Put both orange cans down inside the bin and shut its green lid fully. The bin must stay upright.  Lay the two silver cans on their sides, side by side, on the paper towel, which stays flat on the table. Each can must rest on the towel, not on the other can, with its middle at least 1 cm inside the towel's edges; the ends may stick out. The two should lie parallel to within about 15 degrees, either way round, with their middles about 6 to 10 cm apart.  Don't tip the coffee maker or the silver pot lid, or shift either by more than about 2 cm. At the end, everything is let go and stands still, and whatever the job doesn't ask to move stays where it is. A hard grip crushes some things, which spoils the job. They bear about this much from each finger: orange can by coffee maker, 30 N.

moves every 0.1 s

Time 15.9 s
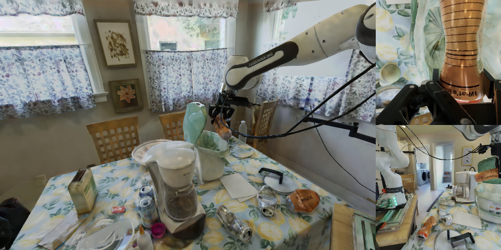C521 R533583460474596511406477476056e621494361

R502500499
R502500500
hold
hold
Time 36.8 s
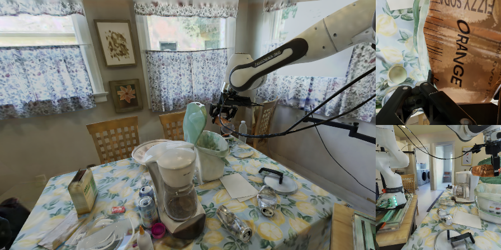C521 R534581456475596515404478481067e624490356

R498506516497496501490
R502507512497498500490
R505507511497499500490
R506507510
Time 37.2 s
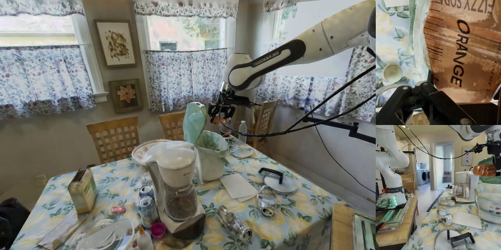C521 R533581458474596514405477480067e624492359

R506507510
R504507509
R502505506
R500503503
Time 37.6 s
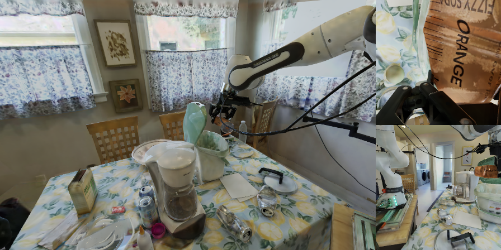C521 R534583460474596512405477480067e625495361

hold
hold
R500498499
R501498498
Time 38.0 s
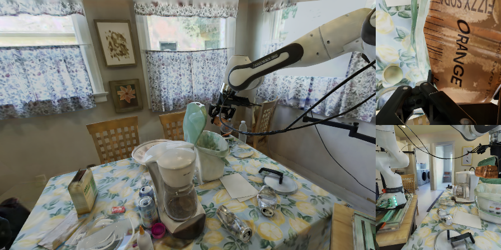C521 R534583460474596512405476480067e625496362

R502498499
R502499499
R502499499
R502499499
R502499499
R502499499
R502499499
R502499499
R502500498
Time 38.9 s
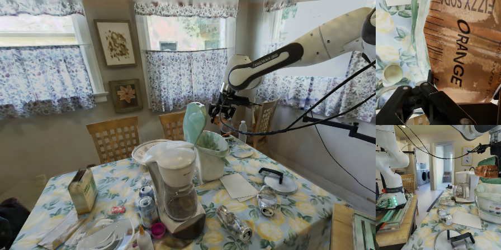C521 R534582460474596512405477479066e625495362

R502501498
R502501498
R502502498
R501501499
R501501499
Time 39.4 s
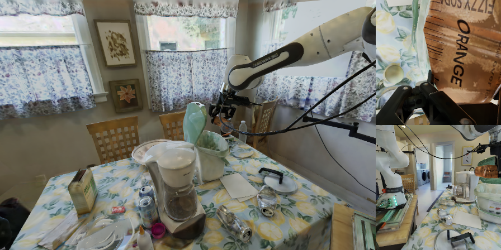C521 R534582460474596512405477479066e625495362

hold
hold
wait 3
R493505508501500502490
R488511516503500503490
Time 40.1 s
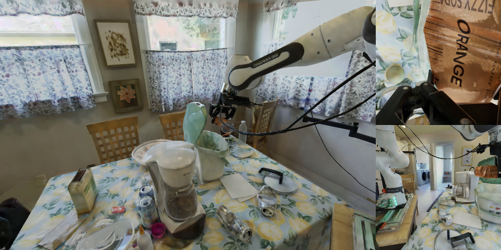C521 R534583460475596512405478480066e625495362

R476524529505500506490
R464536539506500509490
R452549538505500510490
R446559534504500510490
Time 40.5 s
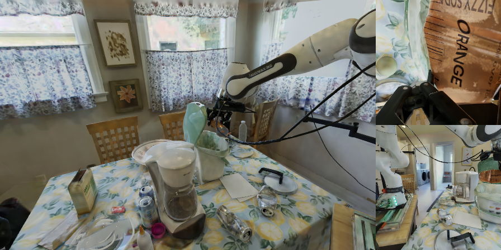C521 R528590467470594519406474479066e621501367

R449567527504503504490
R455571522505505499490
R464569519504508496490
R471566518504509495490
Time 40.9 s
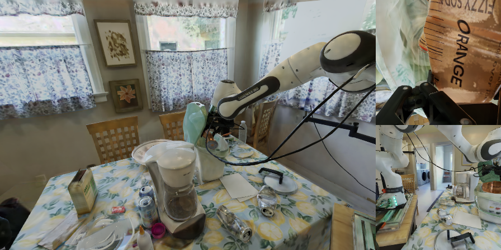C521 R518609471473593525404477483066e612511374

R478561518503508496490
R482559518502506497490
R485555516500504498490
R487553514499501498490
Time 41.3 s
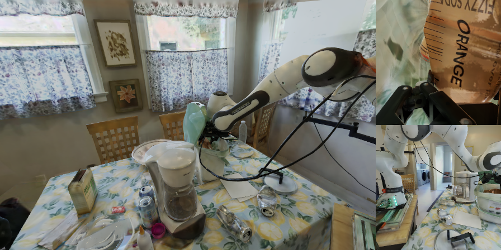C521 R516623474479594528402481489066e605519377

R488548512
R488545510499498498490
R489538508499498498490
R490533506499498498490
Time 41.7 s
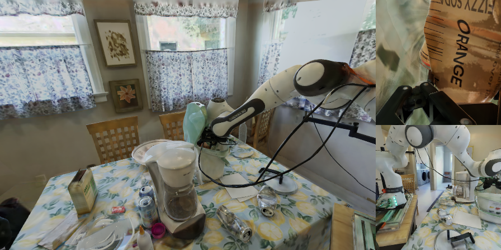C521 R514631477479594527402482489066e602525380

R491526504499497498490
R492522502499497498490
R494519501499497498490
R494518500499498498490
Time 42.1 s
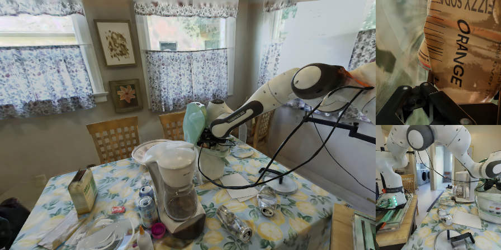C521 R514632478479594527402481489066e601528380

R495518499499498498490
R495519498498498498490
R495517499499498498490
R496512501
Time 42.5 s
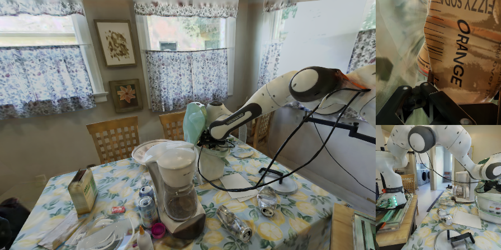C521 R513636477480595526402483488066e600530381

R498506502
R500501502
R501498501
R501499499
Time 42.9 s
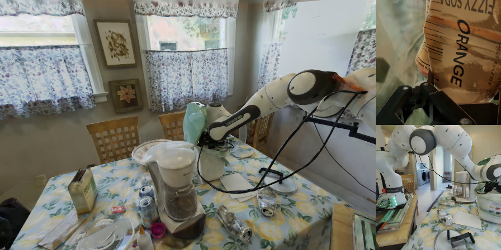C521 R512637478480595526402483488066e599532381

R501499498
R501499498
R501499498
R501499498
R501499498
R501499498
R501499498
R501499498
R501499498
R501499498
R501499498
R501499498
R501499499
R501498499500500500514
R501498499500500500507
R501498499500500500507
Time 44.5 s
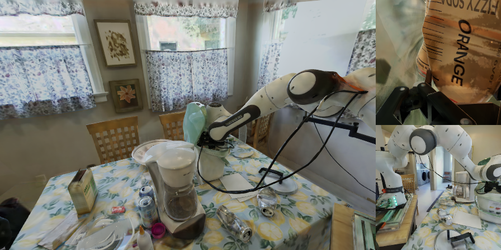C521 R512637477481595526402483487072e599532381

hold
hold
hold
hold
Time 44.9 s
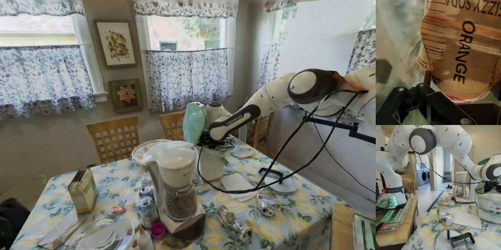C521 R513636477481595526402484487073e600531381

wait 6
R500490499500501501500
R500480498501502502500
R501467496501502504500
R501458494502502504500
R503449490501499505500
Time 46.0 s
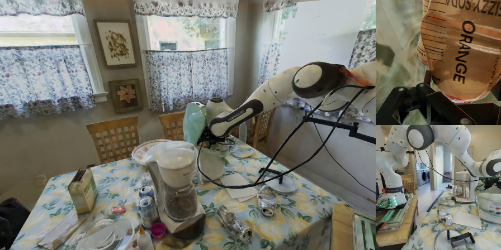C521 R513628478479594529402482488073e602526380

R505444486500496504500
R508437484497491508500
R512431483494488510500
R525429483493488508500
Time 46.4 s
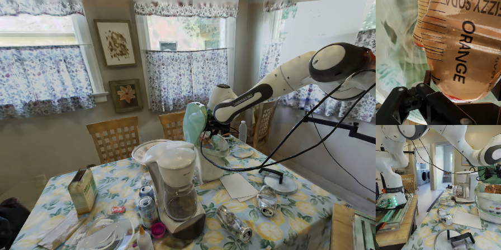C521 R515609476471592525405474483073e611515376

R536428483493491505500
R536424483492492505500
R531420482491492506500
R521415484490491510500
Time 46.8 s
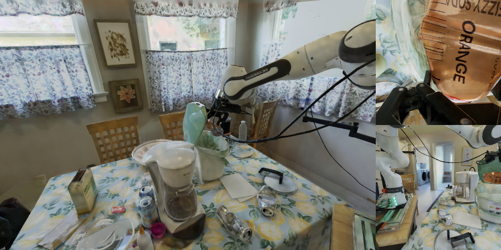C521 R526587471464592516408467480073e623505371

R514412486490491513500
R505416490491491515500
R500419494491491516500
R489430496493492515500
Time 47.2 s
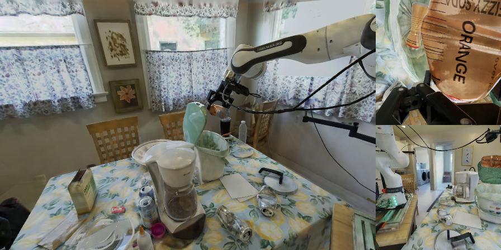C521 R529565466454589504413456477073e629501366

R481439497494493514500
R467455495496495512500
R456467494497497511500
R452480496497498510500
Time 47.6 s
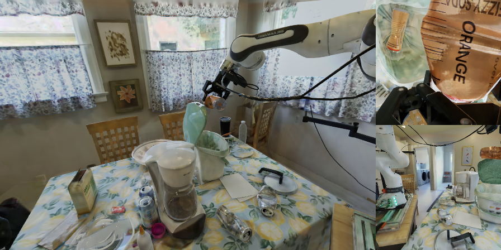C521 R520554461449586498417450475073e627500366

R453488498497499509500
R462497505498500509500
R472506513499501508500
R481508518499502507500
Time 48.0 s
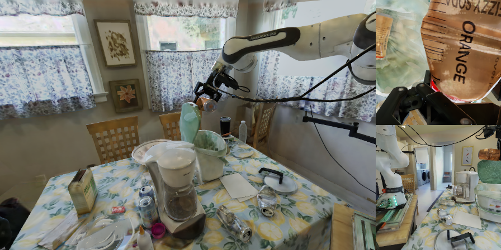C521 R510555456447585496419448474073e623501368

R487508519500503506500
R500504522499503510500
R513503525498503514500
R529511528496502518500
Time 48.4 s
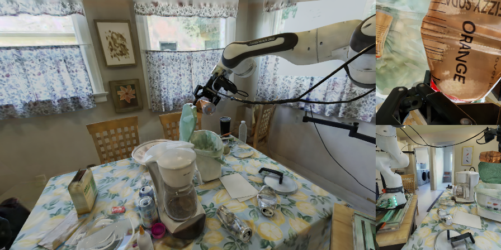C521 R510560458443582495421444476073e625504370

R541518528495501522500
R544526527495500524500
R541531526495500525500
R534534523496501525500
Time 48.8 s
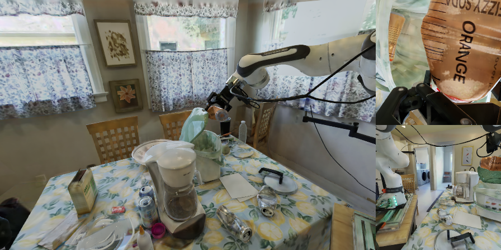C521 R525572463432573490430432480073e638512372

R527536522496501525500
R520536520497501525500
R516536520497502524500
R514532520498502523500
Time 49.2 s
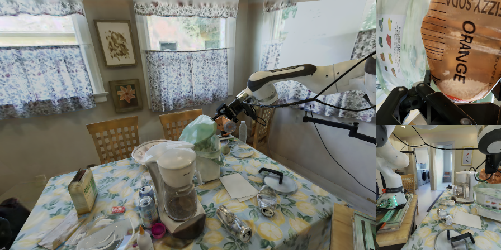C521 R533587465421560486442420484073e649525375

R515528520498503522500
R522515521499503517500
R529504522500503514500
R535490522502503507500
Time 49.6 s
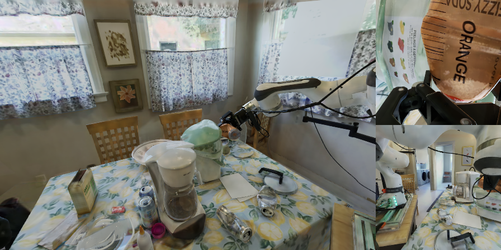C521 R540596466415551485450414487073e655535376

R539481521504502501500
R542474518505501496500
R545473515507500491500
R545478505508499485500
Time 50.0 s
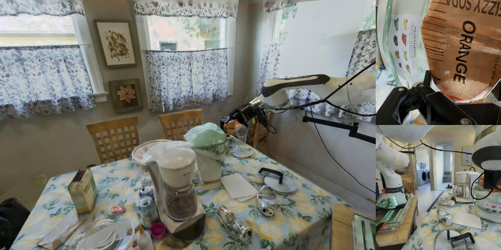C521 R550592468417554487448416485073e659531372

R543483495508499481500
R530495472507498479500
R519505454507497477500
R505515439507496477500
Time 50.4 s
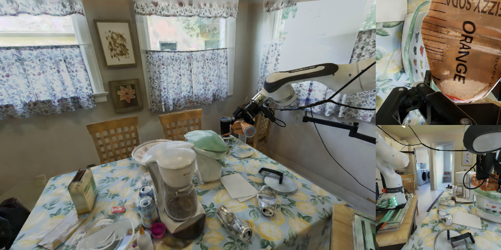C521 R556592458429569486434428478073e660519366

R496521432508496478500
R491523429508496479500
R489522429509496479500
R489521431510497479500
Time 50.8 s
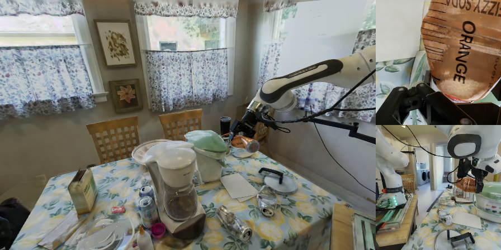C521 R550602433446582483423443470073e657505359

R488519433511496479500
R487517435512496479500
R485516438512496480500
R483515440513496480500e443453467
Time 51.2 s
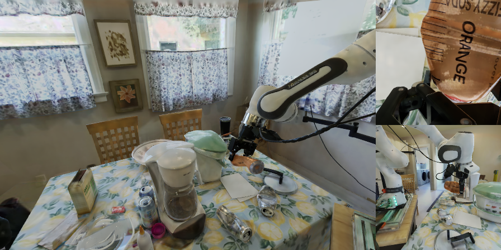C521 R545612406464592483416460463073e646493352

R480515442514495480500
R476514445514495481500
R472513447515494482500
R471510455515495484500
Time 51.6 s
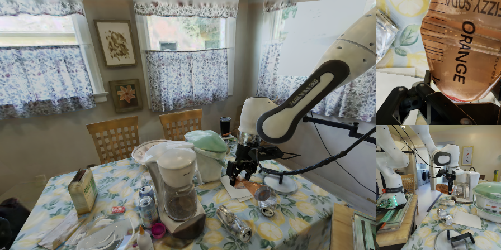C521 R542621381484598486412480457073e630483345

R470507461515495486500
R471504474514495490500
R471500482513495493500
R471496493510496497500
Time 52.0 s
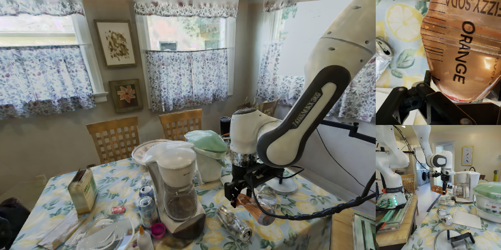C521 R539627366501600494412498453073e614478337

R471493498508497500500
R473491505506497502500
R474490509504497504500
R475489511503497504500
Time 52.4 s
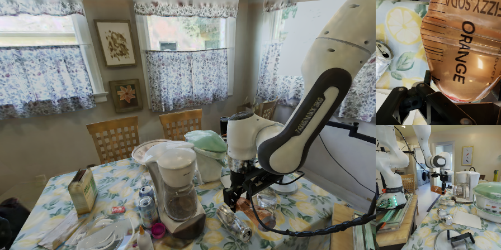C521 R539628364504600497412502452073e610478335

R475488511503497505500
R474488510503497505500
R473488509503497505500
R475489508503498504500
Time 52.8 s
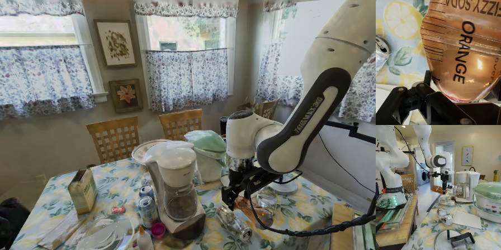C521 R536627365502600499413501451073e610478335

R481492506502499503500
R489495503
R496499501
hold
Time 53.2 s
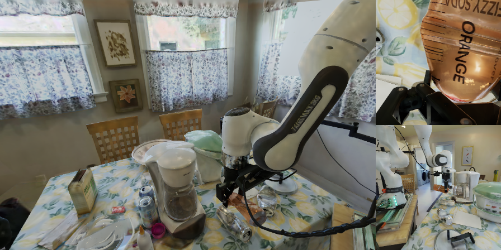C521 R532625367500600501413501450073e609478335

R501502499
R501502498
R501502498
R500501498
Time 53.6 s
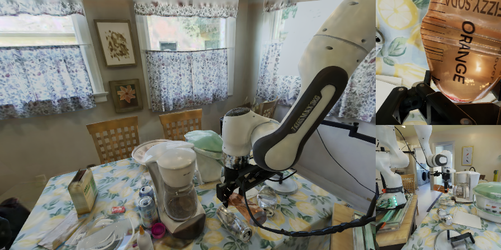C521 R532625367500600501413500451073e609478335

hold
hold
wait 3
R507499509
R514498517501502500500
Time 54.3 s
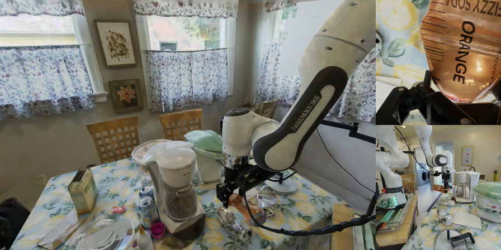C521 R533625367500600500413500451073e610478336

R527496535502504501500
R537494549502505501500
R546492560503506502500
R550491564504507502500
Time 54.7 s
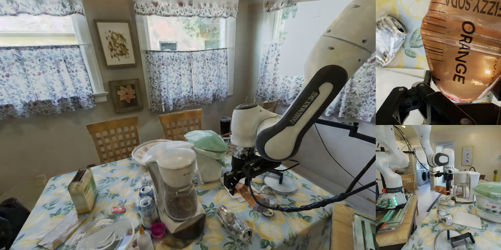C521 R543624382498600501409499458073e615478337

R550490565505507501500
R549489565505507501500
R548489566505507500500
R548489568505507500500
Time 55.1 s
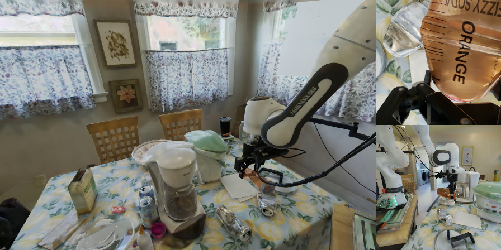C521 R559622402497600506406499467073e621479338

R544491571505507500500
R540494573505507501500
R532499575504507502500
R524503577502508502500
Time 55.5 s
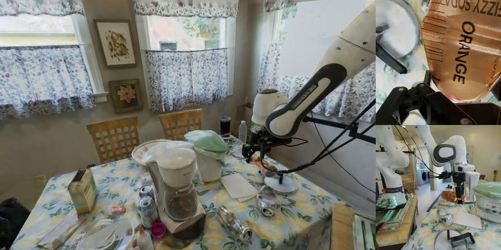C521 R573620424498599513403501476073e626482343

R514508579501508502500
R507511581501509502500
R502514584501509501500
R500516585501509501500
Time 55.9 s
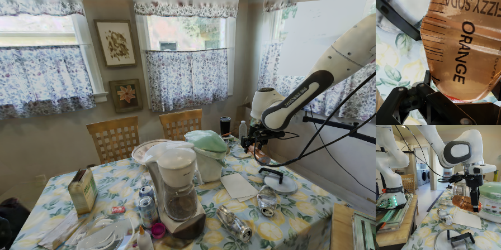C521 R578621448497598517401500485073e632491356

R499516587502509501500
R499516588502509501500
R500523587502509500500
R500529586502509500500
